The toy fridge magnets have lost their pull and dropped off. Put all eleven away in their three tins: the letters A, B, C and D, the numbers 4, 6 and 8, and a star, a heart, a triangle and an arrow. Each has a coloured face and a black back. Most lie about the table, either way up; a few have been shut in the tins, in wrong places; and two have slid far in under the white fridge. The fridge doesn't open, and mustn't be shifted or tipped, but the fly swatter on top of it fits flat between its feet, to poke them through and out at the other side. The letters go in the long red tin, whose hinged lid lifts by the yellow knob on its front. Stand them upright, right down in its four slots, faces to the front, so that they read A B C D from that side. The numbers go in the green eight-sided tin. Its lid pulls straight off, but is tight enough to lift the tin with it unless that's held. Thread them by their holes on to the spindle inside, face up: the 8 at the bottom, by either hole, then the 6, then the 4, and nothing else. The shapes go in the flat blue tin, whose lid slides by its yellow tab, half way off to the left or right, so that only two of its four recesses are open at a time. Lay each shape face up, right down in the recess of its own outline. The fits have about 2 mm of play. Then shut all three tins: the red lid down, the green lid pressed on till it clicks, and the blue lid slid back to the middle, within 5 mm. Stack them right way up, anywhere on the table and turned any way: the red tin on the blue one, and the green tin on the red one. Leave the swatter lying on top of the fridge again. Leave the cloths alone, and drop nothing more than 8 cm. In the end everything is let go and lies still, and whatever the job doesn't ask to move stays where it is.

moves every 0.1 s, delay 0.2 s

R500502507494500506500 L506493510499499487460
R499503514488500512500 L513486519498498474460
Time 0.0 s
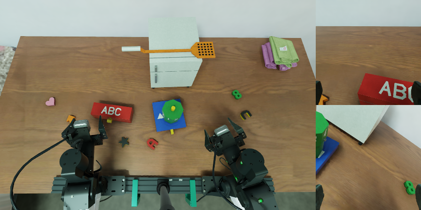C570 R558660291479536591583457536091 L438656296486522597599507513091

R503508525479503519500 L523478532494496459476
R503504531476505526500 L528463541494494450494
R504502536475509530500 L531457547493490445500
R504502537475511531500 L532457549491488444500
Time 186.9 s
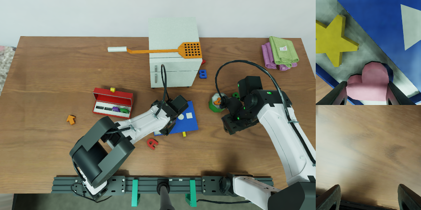C570 R577669290507600496594495534056 L505695298494599512581512443039

L501500498
L501498498
L501495499500501499500
L502492500501501498500
L502490501501501497500
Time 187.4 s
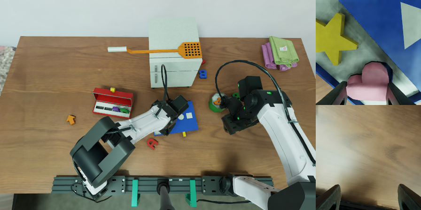C570 R577669290507600496594495534056 L505695298493599511581512443039

L502488501502501497500
L502484502502501497500
L502480502502501497500
L503473504502501496500
L506466509504501494500
L508464512505501493500
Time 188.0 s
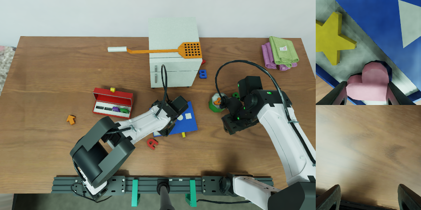C570 R577669290507600496594495534056 L503694296491599508581512442039

L510464515507501492500
L511474515507501492500
L510483514507502492500
L508489513506502493500
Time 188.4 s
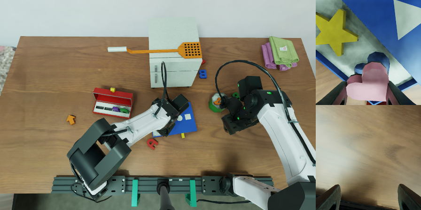C570 R577669290507600496594495534056 L504690296492599507581511442039

L506493511505502494500
L504493508504501495500
L502493507504501496500
L500493506503501497500
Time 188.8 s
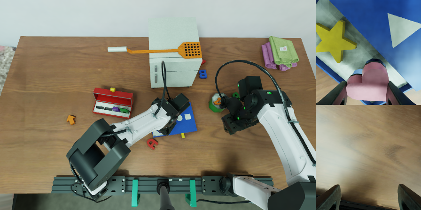C570 R577669290507600496594495534056 L506690297495599510581510442039

L500493506503501497500
L500492506503501497500
L500493506503501497500
L500492505503501498500
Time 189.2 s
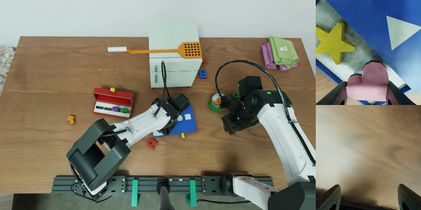C570 R577669290507600496594495534056 L506691297495599510581510442039

L500492504502501498500
L501492503502501498500
L500495502
L500498501
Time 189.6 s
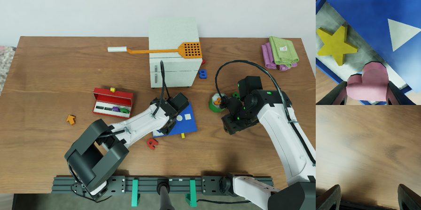C570 R577669290507600496594495534056 L506689298497599512580509441039

hold
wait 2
L498502499501499500500
L496503498
L494503498501498500500
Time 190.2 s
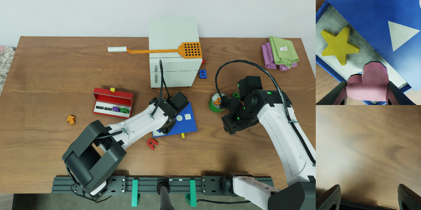C570 R577669290507600496594495534056 L505689298498599512580509441039

L495502499502497500500
L496504500
L498506500
L498507501
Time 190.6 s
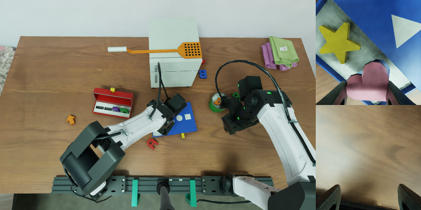C570 R577669290507600496594495534056 L504691298499599513581509441039

L499507502
L499506502
L498506501
L497506500
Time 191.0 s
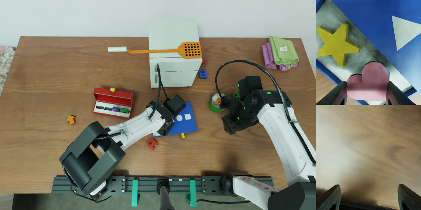C570 R577669290507600496594495534056 L505691298500599514581509442039

L497506500
L497506500
L497505500
L497505500
L498505500
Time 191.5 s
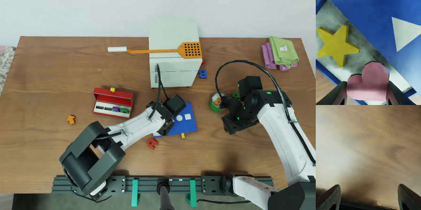C570 R577669290507600496594495534056 L505691298500599514581509442039

L498505500
L499503500
hold
hold
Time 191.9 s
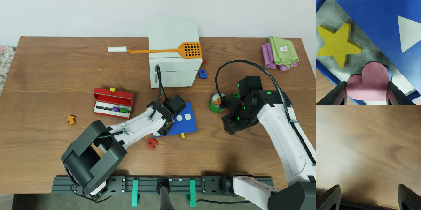C570 R577669290507600496594495534056 L504693298498599514582510443039

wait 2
L501501500
L501502500
L500503500
L500503500499501500500
L499503499
L499503499
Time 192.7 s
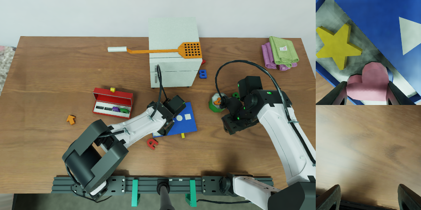C570 R577669290507600496594495534056 L504693298498599514582510443039

hold
L500501497
L500501496499501501500
L500501493498501501500
L500501492498500502500
L500501491497500502500
L501501491
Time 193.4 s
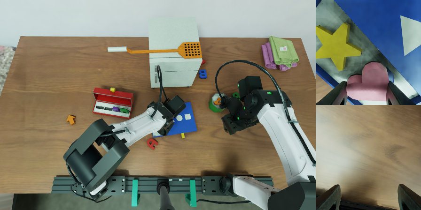C570 R577669290507600496594495534056 L504694298497599514582510444039

L502500494
L502499495
L502500495
L502501495
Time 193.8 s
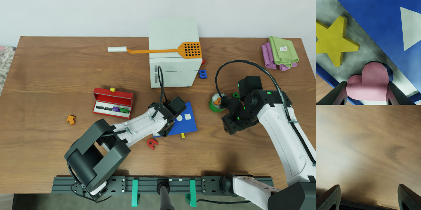C570 R577669290507600496594495534056 L504695297495599512582511444039

L501503494498501501500
L500504494
L500503494
L501502495
L501502495
L501502495
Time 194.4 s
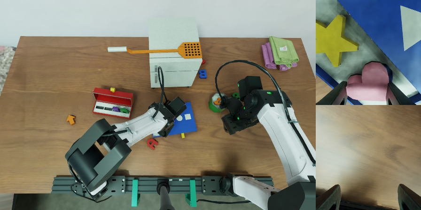C570 R577669290507600496594495534056 L504695297495599512582511444039

L501502495
L501502496
L501502496
L501502496
L501501497
L500501497
L500501498
L500501498
L500499498
L500497499
L501494500500500499500
L501491501
